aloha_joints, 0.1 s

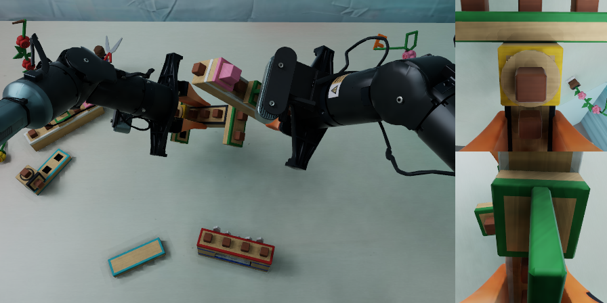R joints 24 80 -66 18 48 -61, 308 -94 240, 42 43 -80, 91 -28 32, 31. L joints -21 106 -71 -59 47 -53, 365 26 152, 19 -71 -68, 90 -16 42, 31. Camera -11 -3 706, 48 -3 -88, -2 -100 2
[-0.363, 1.846, -1.247, -1.032, 0.817, -0.925, 0.31, 0.422, 1.394, -1.153, 0.318, 0.835, -1.058, 0.31]

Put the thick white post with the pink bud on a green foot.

[-0.363, 1.846, -1.247, -1.032, 0.817, -0.925, 0.00, 0.459, 1.398, -1.148, 0.315, 0.796, -1.178, 0.00]
